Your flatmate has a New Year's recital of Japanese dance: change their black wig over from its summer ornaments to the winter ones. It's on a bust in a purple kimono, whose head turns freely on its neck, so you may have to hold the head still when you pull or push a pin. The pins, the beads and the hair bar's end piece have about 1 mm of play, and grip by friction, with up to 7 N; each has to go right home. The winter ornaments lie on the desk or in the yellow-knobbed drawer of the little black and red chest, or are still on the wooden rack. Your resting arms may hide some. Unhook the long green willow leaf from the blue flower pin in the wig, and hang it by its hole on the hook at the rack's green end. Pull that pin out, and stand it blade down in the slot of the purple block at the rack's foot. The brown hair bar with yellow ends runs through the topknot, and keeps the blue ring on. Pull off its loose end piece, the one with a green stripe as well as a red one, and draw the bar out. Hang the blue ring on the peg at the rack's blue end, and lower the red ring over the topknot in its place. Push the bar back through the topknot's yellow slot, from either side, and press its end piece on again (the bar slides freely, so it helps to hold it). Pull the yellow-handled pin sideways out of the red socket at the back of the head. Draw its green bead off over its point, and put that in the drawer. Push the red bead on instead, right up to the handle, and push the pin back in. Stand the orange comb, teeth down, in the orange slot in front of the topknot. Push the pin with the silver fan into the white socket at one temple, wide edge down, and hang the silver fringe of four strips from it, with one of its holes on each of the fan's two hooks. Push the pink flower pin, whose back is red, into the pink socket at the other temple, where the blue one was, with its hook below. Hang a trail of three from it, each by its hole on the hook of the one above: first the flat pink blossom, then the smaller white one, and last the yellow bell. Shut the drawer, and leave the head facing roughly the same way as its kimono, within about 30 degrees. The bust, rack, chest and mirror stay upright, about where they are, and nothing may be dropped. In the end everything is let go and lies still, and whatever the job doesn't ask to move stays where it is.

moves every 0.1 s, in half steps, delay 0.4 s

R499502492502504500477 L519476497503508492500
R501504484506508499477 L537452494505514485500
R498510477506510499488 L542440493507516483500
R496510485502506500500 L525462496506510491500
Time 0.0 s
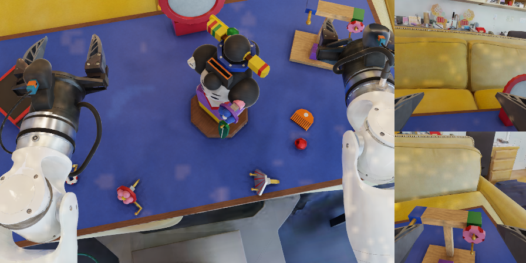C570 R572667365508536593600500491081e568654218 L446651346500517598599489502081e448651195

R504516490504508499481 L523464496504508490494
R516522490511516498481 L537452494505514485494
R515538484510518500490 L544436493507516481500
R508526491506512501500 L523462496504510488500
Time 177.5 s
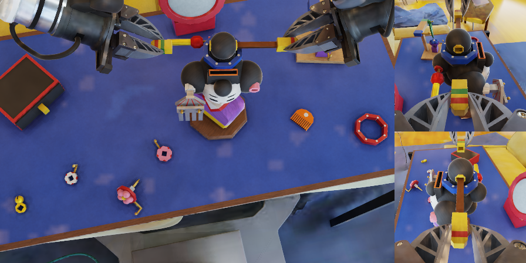C570 R537650343421561496495500600017e622602272 L485650341582558501502499400017e407578269

R513498504
R515498505
R513498504
R513498504
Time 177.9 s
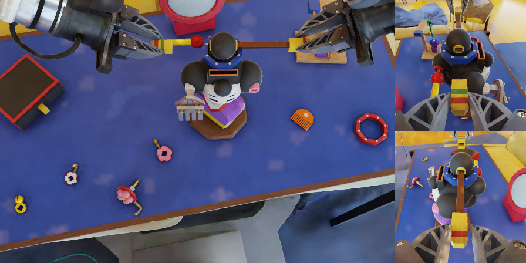C570 R542650343421561496495500600017e623601270 L485650341582558501502499400017e407578269

R513498504
R510498504
R503498505
hold
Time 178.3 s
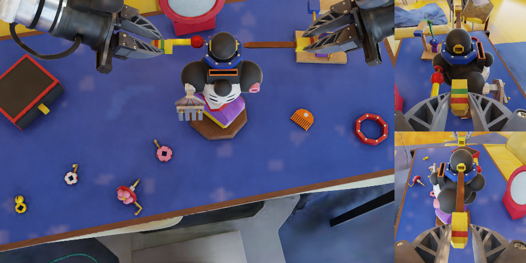C570 R545650343421561496495500600017e623600270 L485650341582558501502499400017e407578269

R499498504
R497498504
R497498504
hold
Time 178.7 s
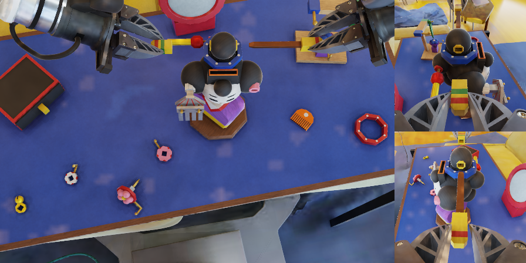C570 R547650343421561496495500600017e623600269 L485650341582558501502499400017e407578269

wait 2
R525516506502502500490
R551530510502504500490
R565540513498506500490
R539526507
R533532508498504498490
R541544509500504498490
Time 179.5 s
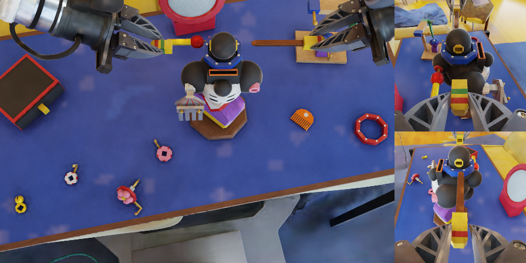C570 R550651344421561498496498600017e623600269 L485650341582558501502499400017e407578269

R551556510498506498490
R532534505
R515542505498504498490
R511560508
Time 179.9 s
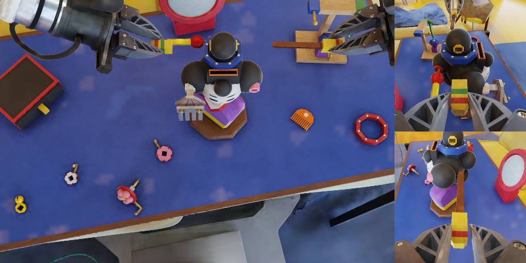C570 R559658347421561501499498600017e623601269 L485650341582558501502499400017e407578269

R515576507497502495490
R511544506
R505542505
R503560509498502498490
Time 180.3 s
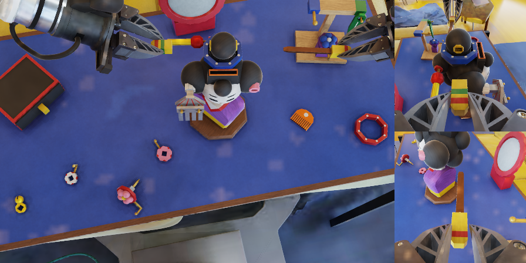C570 R564667349421562503502498600017e622604270 L485650341582558501502499400017e407578269

R503576505
R506546503e487508516
R505546505499502496490e487506516
R505552509
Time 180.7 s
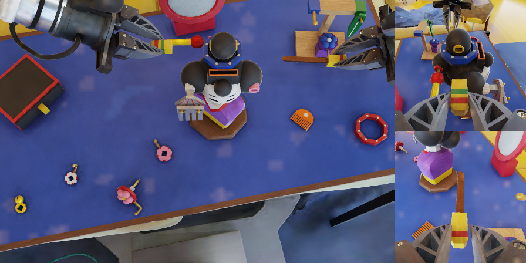C570 R566678350422563503503499600017e619608273 L485650341582558501502499400017e407578269

R501554504
R506544503
R506526501498502498490
R504522501
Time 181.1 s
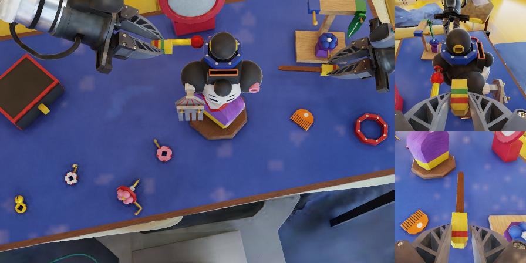C570 R566689352423564503504499600017e615612277 L485650341582558501502499400017e407578269

R502524500
R500524498
R503520496
R503518496
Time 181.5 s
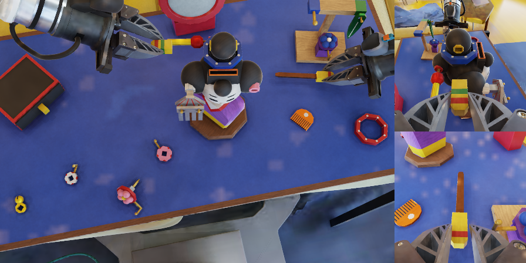C570 R567697352424565504504499600016e611615279 L485650341582558501502499400017e407578269

R502516498
R502516498
R502514498
R500508498
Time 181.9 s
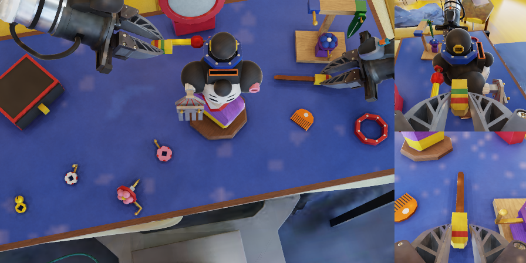C570 R567701353424565504505499600016e609617281 L485650341582558501502499400017e407578269

hold
Re501490506
Re501490506
R505504497
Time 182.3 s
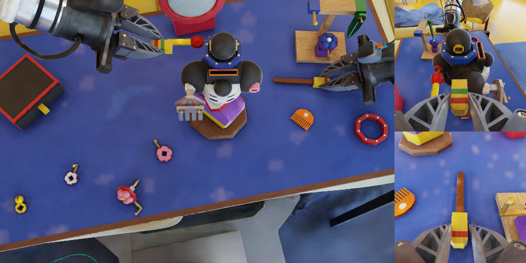C570 R567704352424565504505500600016e607618282 L485650341582558501502499400017e407578269

R504502499
hold
hold
hold
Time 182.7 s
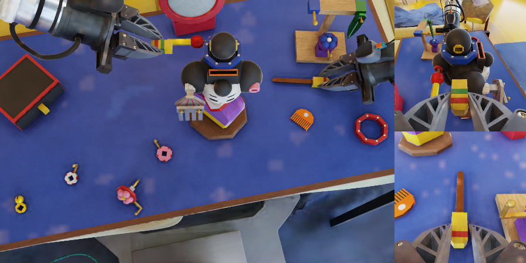C570 R566704353424565504504499600016e607618283 L485650341582558501502499400017e407578269

hold
hold
hold
R500502498500500498517
